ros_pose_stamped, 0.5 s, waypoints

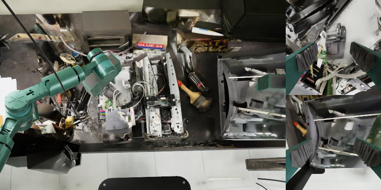R 441 -453 257, 26 1 -97, -5 -100 -3, 80. L 513 146 126, 3 -1 -100, 72 -69 3, 65. Camera 33 14 1331, 34 -1 -94, -3 -100 0
right_pose: {position: {x: 0.4412, y: -0.4527, z: 0.2573}, orientation: {x: -0.991, y: 0.029, z: -0.130, w: 0.010}}
right_gripper: {position: 0.0800}
left_pose: {position: {x: 0.5129, y: 0.1455, z: 0.1256}, orientation: {x: 0.919, y: 0.394, z: 0.011, w: 0.010}}
left_gripper: {position: 0.0646}

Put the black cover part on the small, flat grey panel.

right_pose: {position: {x: 0.4400, y: -0.4505, z: 0.2561}, orientation: {x: -0.991, y: 0.029, z: -0.130, w: 0.010}}
left_pose: {position: {x: 0.5159, y: 0.1429, z: 0.1201}, orientation: {x: 0.916, y: 0.401, z: 0.014, w: 0.009}}
left_gripper: {position: 0.0643}
